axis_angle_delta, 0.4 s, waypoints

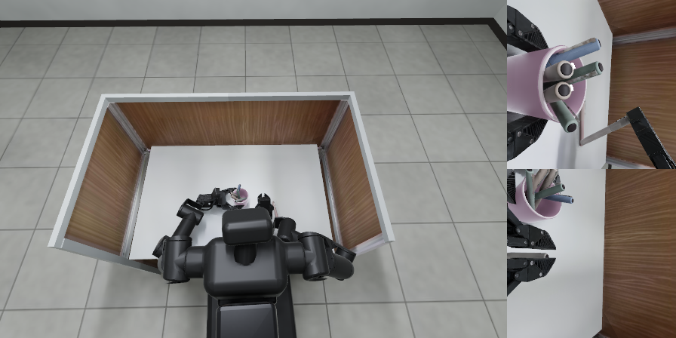R 365 -92 163, 85 1 -52, 1 -100 0, 14. L 403 25 38, 16 -94 -31, -99 -17 0, 88. Camera -116 -19 1400, 46 -1 -89, -2 -100 0

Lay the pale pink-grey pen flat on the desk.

right position: 2.2 -3.5 -4.2; rotation: -0.17 0.96 0.21 21.2; gripper: 0.0
left position: 0.0 0.0 0.0; gripper: 8.0
